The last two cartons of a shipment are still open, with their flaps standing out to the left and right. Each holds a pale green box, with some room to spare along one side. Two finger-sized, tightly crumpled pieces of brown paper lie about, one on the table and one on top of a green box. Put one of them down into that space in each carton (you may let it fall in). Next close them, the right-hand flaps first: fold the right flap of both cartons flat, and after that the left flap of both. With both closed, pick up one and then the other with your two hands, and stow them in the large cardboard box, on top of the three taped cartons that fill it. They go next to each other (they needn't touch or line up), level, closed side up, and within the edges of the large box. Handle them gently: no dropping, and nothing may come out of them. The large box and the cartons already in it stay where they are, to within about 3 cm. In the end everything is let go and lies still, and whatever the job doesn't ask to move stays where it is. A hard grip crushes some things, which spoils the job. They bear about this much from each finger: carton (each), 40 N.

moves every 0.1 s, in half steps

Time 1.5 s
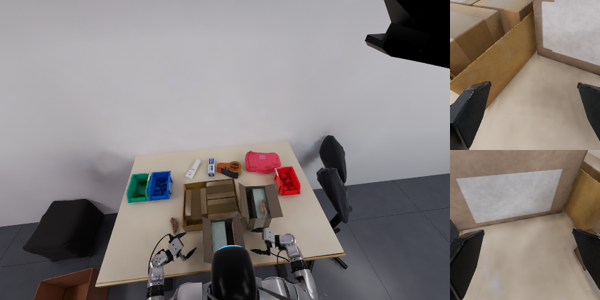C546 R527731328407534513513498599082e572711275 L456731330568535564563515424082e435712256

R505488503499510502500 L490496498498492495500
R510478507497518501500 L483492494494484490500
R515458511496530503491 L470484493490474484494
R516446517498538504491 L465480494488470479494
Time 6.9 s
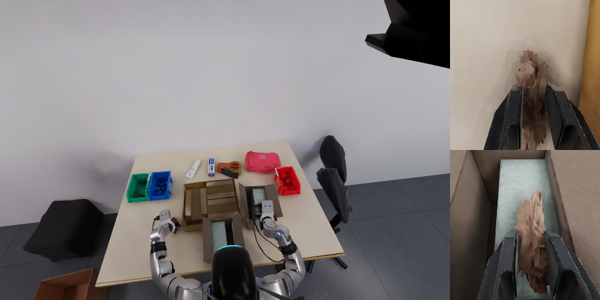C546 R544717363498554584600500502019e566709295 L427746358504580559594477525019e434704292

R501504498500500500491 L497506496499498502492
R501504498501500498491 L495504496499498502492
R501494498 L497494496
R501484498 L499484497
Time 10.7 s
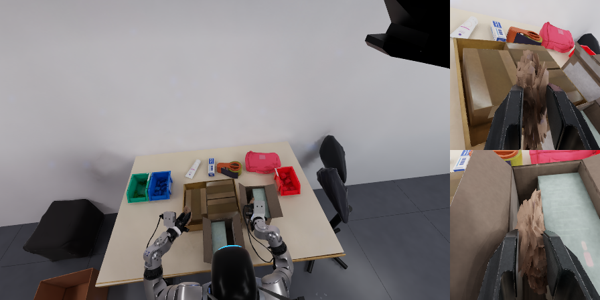C546 R531713364491546588599511504018e557714298 L456696350543521588587462467019e432710277

R497504496 L567458490518508486490
R497504496 L571468492515508487490
R499504497 L565480493510506489490
L567490494504504491490
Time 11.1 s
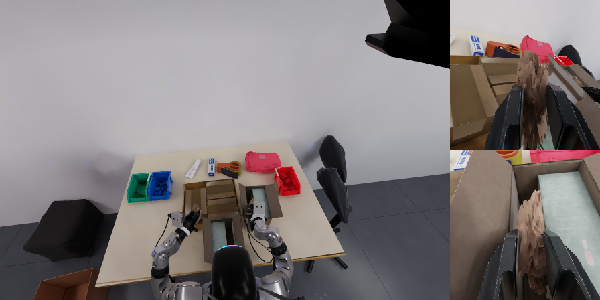C546 R531713363491546588599511504018e557714298 L468690348547509588583461459019e436713281

L574500493501504489490
L570504493498506490490
L571512492495504491490
L574518489491504491490
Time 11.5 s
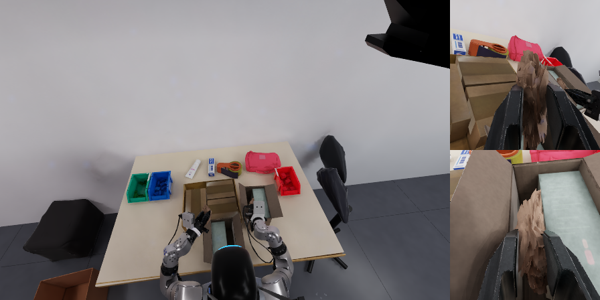C546 R531714363491546588599511504018e557714298 L481690347550507586579457457019e442717284

L578520486489502490490
L576526485486502493490
L577532483480502495490
L553528487484500497490
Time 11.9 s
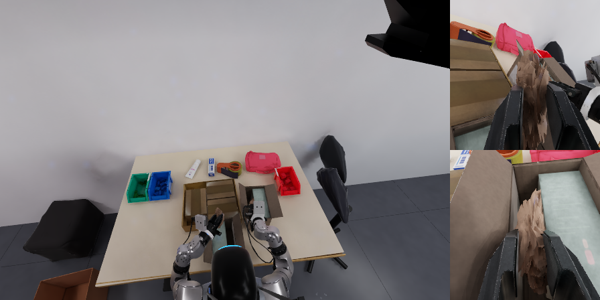C546 R531714363491546588599511504018e557714298 L494693344552511584576450459019e450720287

L545538484482500496490
L545552479478500496490
L535542483480500495490e522514486
L525542485481498498490e513510482
